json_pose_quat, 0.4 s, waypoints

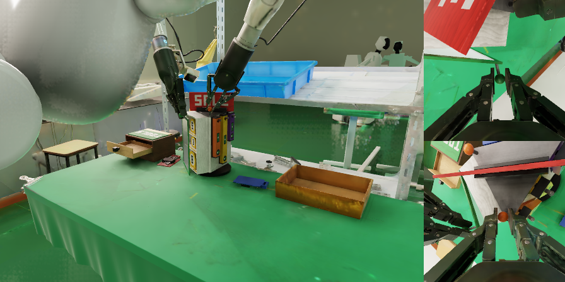R 400 -33 253, 4 51 -86, 38 -80 -46, 16. L 327 32 239, -27 -53 -80, -36 -72 60, 16. Camera -435 -534 422, 82 49 -28, 51 -86 0
{"right": {"position": [0.400, -0.033, 0.253], "rotation": [0.258, -0.946, -0.182, -0.071], "gripper": 0.016}, "left": {"position": [0.327, 0.032, 0.239], "rotation": [0.304, 0.924, -0.221, -0.076], "gripper": 0.016}}

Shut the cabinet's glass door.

{"right": {"position": [0.400, -0.032, 0.254], "gripper": 0.015}, "left": {"position": [0.336, 0.021, 0.240], "rotation": [0.303, 0.931, -0.187, -0.077], "gripper": 0.009}}
